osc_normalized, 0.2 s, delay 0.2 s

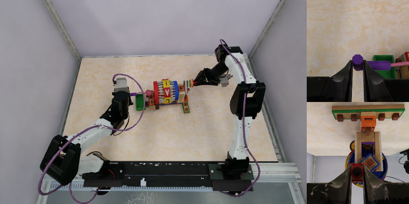R 426 -169 142, -5 49 -87, -100 -9 1, 17. L 361 205 153, 95 8 -29, 9 -100 1, 16. Camera -157 25 959, 50 4 -87, 1 -100 -4

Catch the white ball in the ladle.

[-0.002, -0.001, 0.001, 0.000, 0.000, 0.000, 0.92, 0.000, 0.000, 0.000, 0.000, 0.000, 0.000, 0.99]
